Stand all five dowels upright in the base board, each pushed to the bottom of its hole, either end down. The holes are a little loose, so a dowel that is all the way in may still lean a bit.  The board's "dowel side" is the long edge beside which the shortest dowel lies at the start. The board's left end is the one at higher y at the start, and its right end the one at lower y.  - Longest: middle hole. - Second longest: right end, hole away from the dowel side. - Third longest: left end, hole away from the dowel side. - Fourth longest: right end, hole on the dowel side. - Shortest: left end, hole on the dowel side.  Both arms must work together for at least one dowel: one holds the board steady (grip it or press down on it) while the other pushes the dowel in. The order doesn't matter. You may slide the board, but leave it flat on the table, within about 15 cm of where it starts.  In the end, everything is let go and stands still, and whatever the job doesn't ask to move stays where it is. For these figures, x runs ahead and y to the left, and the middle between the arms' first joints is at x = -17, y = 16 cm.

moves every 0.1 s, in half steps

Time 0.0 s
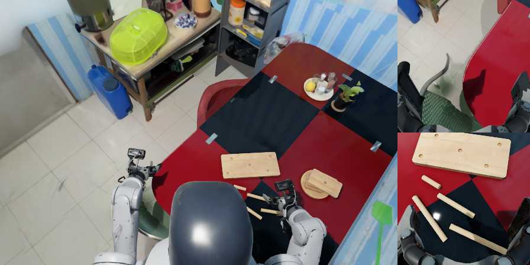C561 R591785331478559578597502526121e582771213 L447777363512558581599498486121e438774240

R492506500493498498486 L513504503498504500486
R484512502487496497487 L528510504498508500486
R464522504473488492460 L562522510496516501460
R450534506462484487466 L588532514494522501462
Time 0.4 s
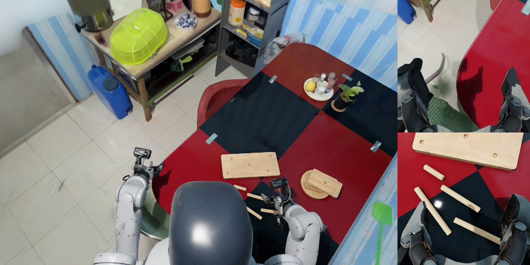C561 R587790331478571566596503529088e587772218 L456780364518560578598498479088e439774242

R444536507459480483460e598490573 L611536519492530502460
R446534505461478483474e603478580 L620540521492532502461
R453540495459472477473 L624542520493532504460
R453540493459470477484 L624542520493532504467
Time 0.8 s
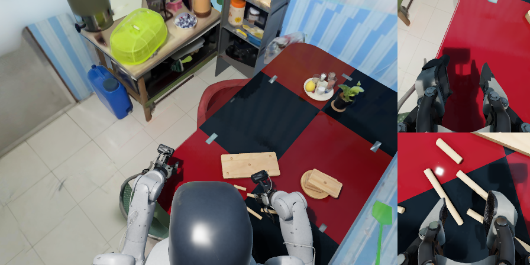C561 R575798330478590538590504543047e606767235 L479789367533564569591499458032e442774251

R466538486463470474487e636398613 L624540520495532503472
R484534483468470471494e603394613 L622538520495532503483
R491530481473470472495 L624540518495532505490
R494524485477470475500 L624538520497530505500
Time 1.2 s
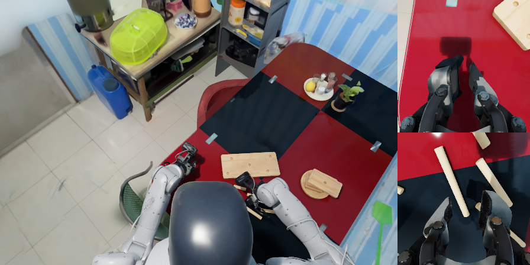C561 R569805325488599512579502561037e624749256 L504797371545568558579499439006e447772263

R494520483480472476500 L624538518497530505493
R494520483479472474500e510422601 L623538516497532505500
R496518482479470474500e496422602 L623536514499532504500
R499512488483470471500 L621538514499530502500
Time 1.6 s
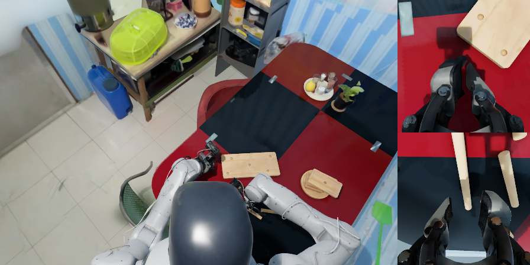C561 R567810319504600495565501576036e625736274 L529805374555570545563500423000e456767276

R497506497489478478500 L611534510499526502500
R496502499493486487500 L599530509499524504500
R498500500499494494500 L569518506500518502500
L542510504500510502500
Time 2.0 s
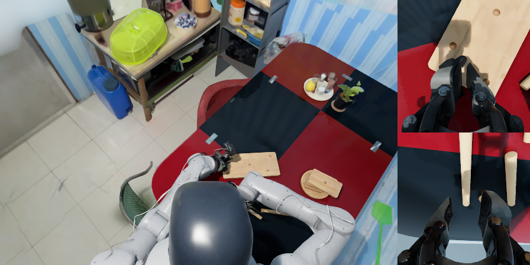C561 R567811318513599491559499581036e622730283 L546811376561571537551500414000e464759286

Re497478515 L517506502e501484520
Re497478515 L508500500e495492512
R503498503 L497500503
L497502503
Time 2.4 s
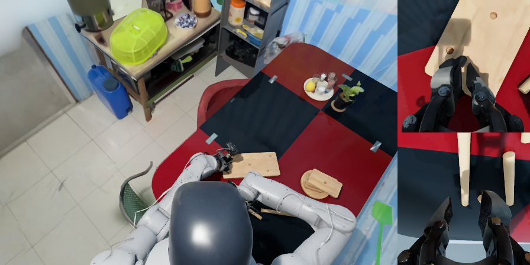C561 R567811318513599492559499581036e622728284 L548811376561571536550500414000e465757288

hold
hold
hold
hold
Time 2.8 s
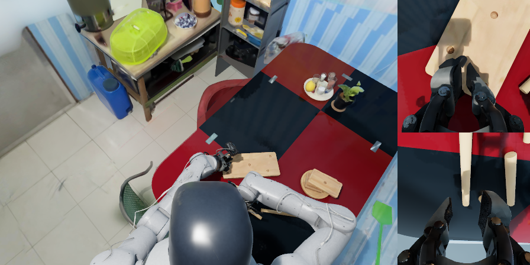C561 R567811318513599492559499581036e622728284 L548811376561571536550501414000e465757289

hold
hold
hold
R498518500
R498538500
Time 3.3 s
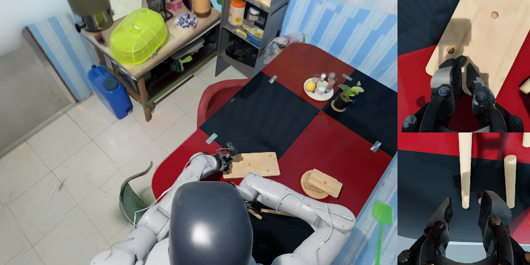C561 R566813319513599492559499581036e622728285 L548811376561571536550501414000e465757289

R501554498
R501558498e484504518
R501546496e486494520
R506530501
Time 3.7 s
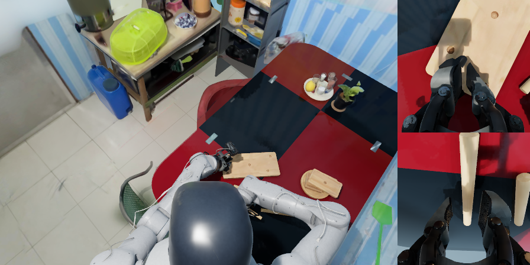C561 R566823318513599492559499581036e620729287 L548811376561571536550501414000e465757289

R505518503
R502514501
R501508498
R501504498e496492509
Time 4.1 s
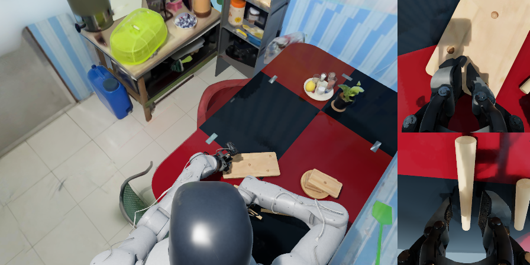C561 R566825318513599492559499581036e619729288 L548811376561571536550501414000e465757289

Re496490509
hold
hold
hold
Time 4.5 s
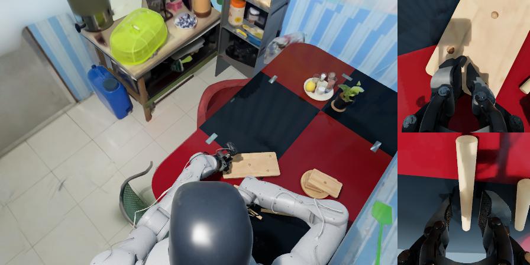C561 R566825318513599492559499581036e619728288 L548811376561571536550501414000e465757289

hold
hold
R500500500498500499463
R500500500498500499463
R500500500500500500477
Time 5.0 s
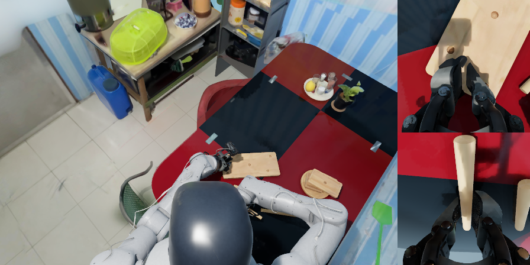C561 R566825318513599491559499581014e618728289 L548811376561571536550501414000e465757289

R500500500500500500486
R500500500500500500486
R500500500500500500486
R502488500 L502514500
R500476500 L502530500
R504470509503504503490 L503534497
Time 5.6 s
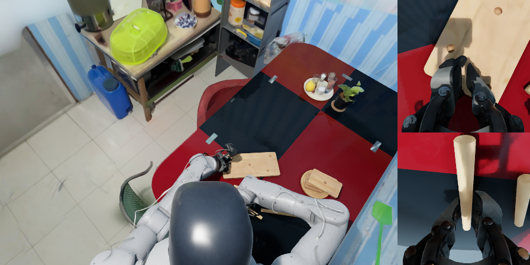C561 R566822318513599491559500581014e620727288 L548815376560571536551501414000e465756289

R509470519506508509490 L503528497
R525458543517518519490e541462464 L503520497
R536444565523524525490e552458444 L503516497
R554440590529528528490 L504510499e496492509
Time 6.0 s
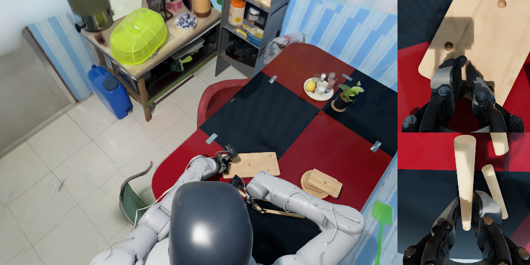C561 R570814328498600502568500573014e627721281 L548819376561571536551501414000e466755290

R555444600532530531490 L503510497e495492512
R560450603534530529490 L498512499
R560454607535530527490 L495514497
R558460605537528526490 L495514495
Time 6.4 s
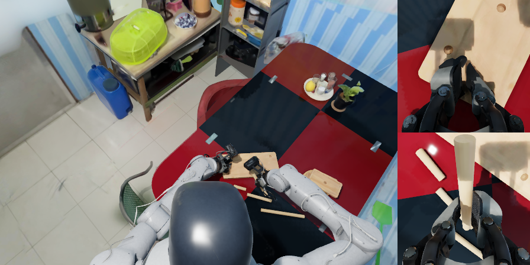C561 R579804350479593530581500558014e633718270 L549819377561570537550501414000e465754291

R560466603539528524490 L496512493
R560474603538528522490 L496512493
R560478603538528522490e500524490 L496512493
R557486601540528519490e494532499 L496512493
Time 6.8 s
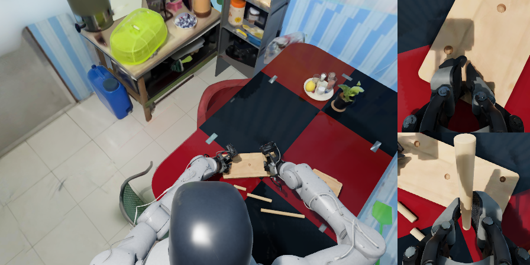C561 R590797373473575560591499541014e634720267 L549819377561570537550501414000e465754292

R557496600539528517490 L496512493
R549506591536524514490 L496512493
R546508588536522512490 L496512493e491496506
R529514561525516509490 L496512493e490496509
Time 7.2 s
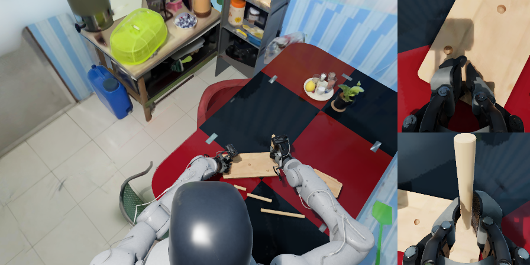C561 R601796392479553582597500525014e631726271 L549819377561570537551501414000e465754292

R517516537514510505490 L494512493
R504508518507504502490 L495512495
R501502506 L495512495
L493512496
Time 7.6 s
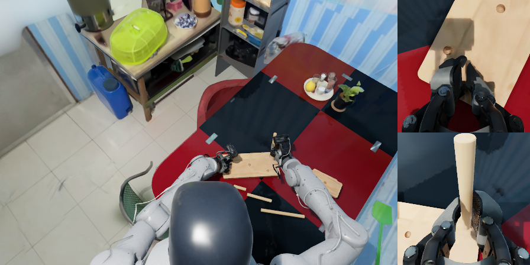C561 R602798395481549585597500522014e629729273 L549819377561570537550501414000e464753293

L494512493
L494512493
L495512495
L495512495
L494512493
L494512493
L494512493
L494512493
L494512493
L494512493
R498512500498502500490 L494512493
R498524500494502501490 L494512493
R498528499 L494512493
R500524498 L494512493
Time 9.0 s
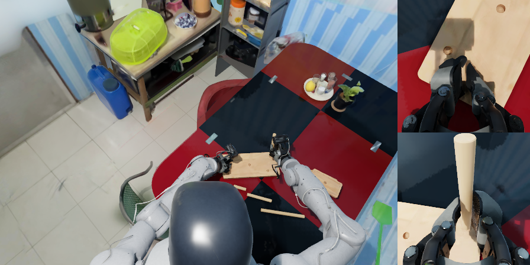C561 R602801395481550584598501521014e628730275 L549819377561570537550501414000e464753293

R498520499 L494512493
R498518499 L494512493
R498512500 L494512493
R498512500 L494512493
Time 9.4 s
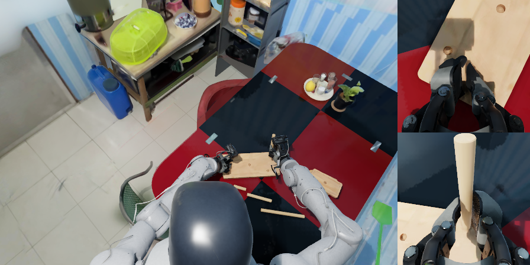C561 R602803396481550584598501521014e627732275 L549819377561570537550501414000e464753293

R498514500 L494512493
R498514500 L494512493
R499512496502500501490 L494512493
R498508492506500501490 L494512493
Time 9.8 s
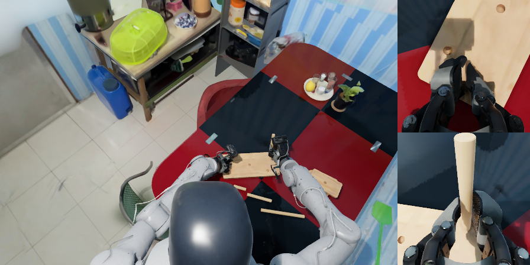C561 R602804397481548586598501521014e626733276 L549819377561570537550501414000e464753293

R501508485511500502490 L495512495
R502506483515500503490 L495512495
R502508481517498504490 L495512495
R502508481515498505490 L495512495
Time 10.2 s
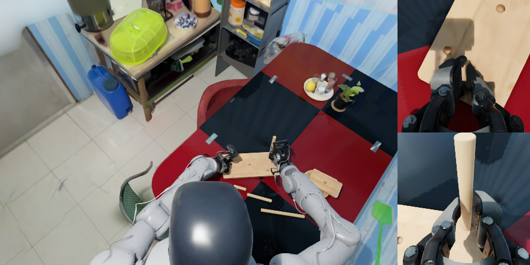C561 R602803395480538590598501521014e627734274 L549819377561570537550501414000e464753293

R504508481515500505490 L494512493
R502506481515500505490 L494512493
R502506481515500503490 L495512495
R502506483515500503490 L495512495
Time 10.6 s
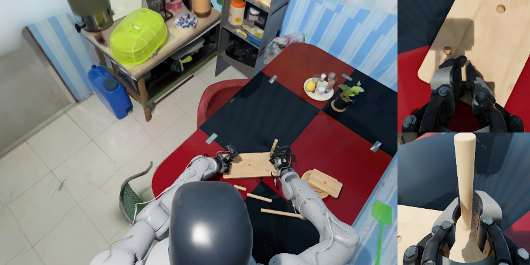C561 R603803392479524595598501521014e626737272 L549819377561570537550501414000e464753293

R503508485513500503490 L495512495
R503508487509500504490 L495512495
R500508492 L495512495
R499508496 L495512495
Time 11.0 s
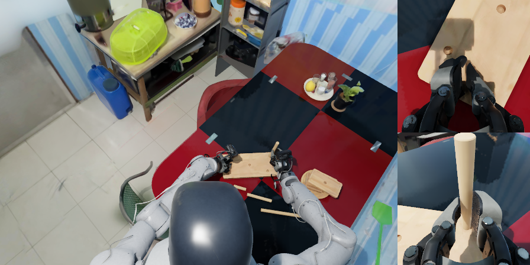C561 R603803390479517596598502521014e626739271 L549819377562570537550501414000e464753293

R500506498 L494512493
R499506496 L494512493
R499506496 L495512495
R499506496 L495512495
R499506496 L495512495
R500506498 L495512495
R500506498 L495512495
R500504498 L495512495
R500504498 L494512493
R500504498 L494512493
R500504498 L495512495
R500504498 L495512495
R500504498 L495512495
R500504498 L495512495
R500504498500500498522 L495512495
R500502498500500498522 L494512493
R502500489494494499517 L494512493
